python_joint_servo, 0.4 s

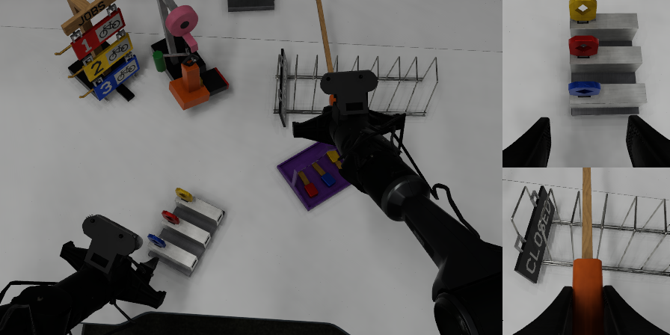R joints 23 103 -63 -50 16 58, 454 -165 169, 71 9 -70, 14 -99 2, 20. L joints -55 70 -20 62 20 -86, 202 138 122, 56 -25 -79, -40 -92 0, 51. Camera 4 -54 954, 40 3 -92, 7 -100 0
right.servo_j([0.400, 1.795, -1.099, -0.874, 0.281, 1.016])
right.gripper.move(0.020)
left.servo_j([-0.952, 1.230, -0.348, 1.088, 0.353, -1.509])
left.gripper.move(0.051)

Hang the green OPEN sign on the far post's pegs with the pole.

right.servo_j([0.182, 1.735, -0.974, -0.910, 0.072, 0.929])
right.gripper.move(0.000)
left.gripper.move(0.050)
